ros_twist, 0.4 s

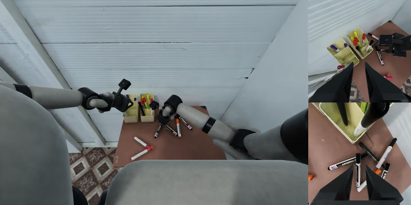R 491 6 71, 33 12 -94, 74 -66 17, 30. L 497 192 215, 57 -42 -70, -59 -81 1, 29. Base. Camera 63 58 665, 70 0 -72, 0 -100 0

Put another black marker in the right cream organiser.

right_twist: {linear: {x: 0.001, y: 0.008, z: -0.002}, angular: {x: 0.01, y: 0.00, z: 0.01}}
right_gripper: {position: 0.031}
left_twist: {linear: {x: 0.001, y: 0.001, z: 0.004}, angular: {x: 0.01, y: 0.01, z: 0.01}}
left_gripper: {position: 0.030}
cmd_vel: {linear: {x: 0.000, y: 0.000}, angular: {z: 0.000}}
